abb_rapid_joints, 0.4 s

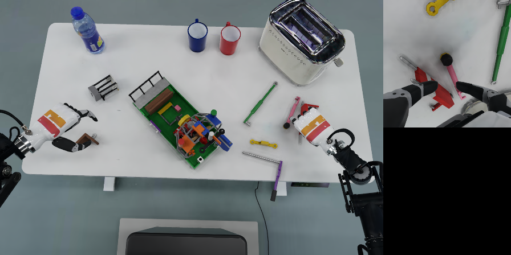R joints 30 -45 48 60 -135 -17 29, 484 -348 84, 38 9 -92, 64 70 33, 22, tips -8 110 204, -9 155 207, -16 119 145, -37 123 145, -55 128 144. L joints -28 70 -48 -88 84 -7 -28, 402 287 224, -1 -55 -83, 91 -36 22, 63, tips -16 104 186, -13 192 188, 1 134 131, 21 141 129, 39 150 128. Camera 182 -12 1023, 29 1 -96, 4 -100 0
T_ROB_R: MoveAbsJ [29.6,-44.7,47.7,59.9,-135.1,-17.4,28.6], vmax, fine, tool0;
T_ROB_R: g_MoveTo 21.8;
T_ROB_R: Set_thumb [-7.7,109.5,203.8];
T_ROB_R: Set_index [-8.9,155.3,206.9];
T_ROB_R: Set_middle [-16.1,119.0,145.0];
T_ROB_R: Set_ring [-36.5,123.4,144.8];
T_ROB_R: Set_little [-55.0,128.1,144.2];
T_ROB_L: MoveAbsJ [-28.5,70.5,-47.6,-88.3,84.1,-6.9,-27.6], vmax, fine, tool0;
T_ROB_L: g_MoveTo 62.7;
T_ROB_L: Set_thumb [-16.2,103.9,185.6];
T_ROB_L: Set_index [-13.4,192.0,188.0];
T_ROB_L: Set_middle [1.1,134.2,130.9];
T_ROB_L: Set_ring [20.6,141.0,129.4];
T_ROB_L: Set_little [38.6,150.0,128.4];

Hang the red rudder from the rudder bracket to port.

T_ROB_R: MoveAbsJ [39.2,-45.3,34.0,51.3,-141.1,-27.1,28.6], vmax, fine, tool0;
T_ROB_R: g_MoveTo 27.5;
T_ROB_R: Set_index [-8.8,154.5,206.6];
T_ROB_R: Set_middle [-16.1,119.1,144.8];
T_ROB_L: g_MoveTo 67.8;
T_ROB_L: Set_thumb [-16.2,104.5,185.6];
T_ROB_L: Set_index [-13.3,191.3,187.9];
